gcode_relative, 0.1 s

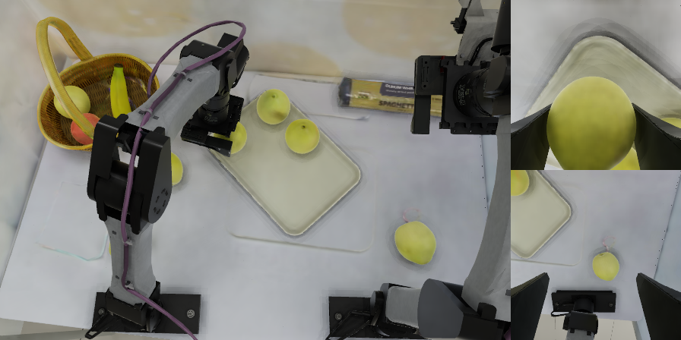R 272 -270 310, 43 1 -90, -1 -100 -1, 86. L 360 81 53, -6 15 -99, 98 -20 -9, 70. Camera -2 -22 885, 33 5 -94, 2 -100 -5

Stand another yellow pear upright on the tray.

T1 G91 G1 X0.0 Y0.0 Z0.0 A0.0 B0.0 C0.0 S86.9
T2 G91 G1 X0.4 Y-0.2 Z-2.4 A0.0 B0.0 C0.0 S29.4
